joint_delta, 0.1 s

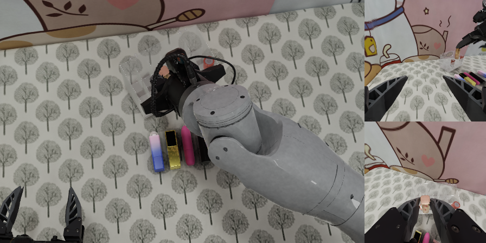R joints -48 -58 40 -106 85 46 -51, 542 -36 154, 71 27 -65, 34 -94 -2, 23. L joints 136 -76 -94 -136 -9 13 -4, 363 194 135, 96 -17 -24, -18 -98 -2, 79. Camera 150 -5 952, 35 -5 -93, -15 -99 0

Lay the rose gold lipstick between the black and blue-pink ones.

R410538552412589510383497
